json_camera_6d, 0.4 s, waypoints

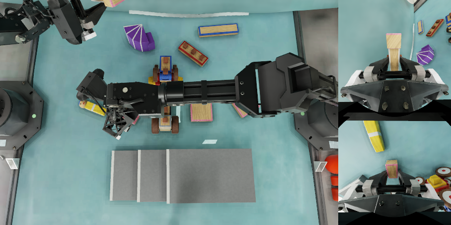R -110 12 667, -1 21 98, 53 -83 19, 31. L -163 -287 546, 74 -55 38, 20 73 66, 31. Camera 668, 1 -21 -98
{"right": {"position": [-0.110, 0.012, 0.667], "rotation": [-0.849, -0.518, 0.103, 0.529, -0.828, 0.187], "gripper": 0.031}, "left": {"position": [-0.163, -0.287, 0.546], "rotation": [0.639, 0.412, -0.649, 0.200, 0.726, 0.658], "gripper": 0.031}}

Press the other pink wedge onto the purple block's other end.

{"right": {"position": [-0.102, 0.007, 0.618], "rotation": [-0.862, -0.498, 0.095, 0.507, -0.840, 0.194], "gripper": 0.000}, "left": {"position": [-0.156, -0.287, 0.539], "rotation": [0.628, 0.454, -0.631, 0.183, 0.703, 0.688], "gripper": 0.000}}
